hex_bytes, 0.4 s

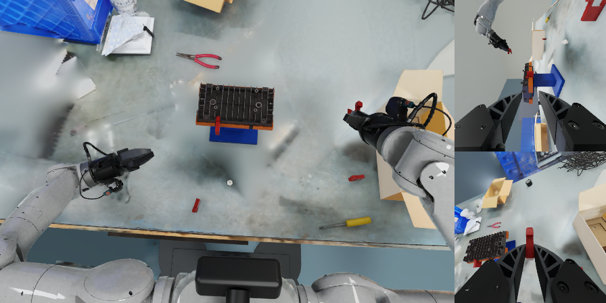R 312 690 310, -10 72 69, 93 31 -18, 12. L -236 877 279, 94 0 35, 0 100 0, 40. Camera 1038, 0 95 31, 100 0 0

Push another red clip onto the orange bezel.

62D3F096478E86D6D0FFF8008008008008008008D7
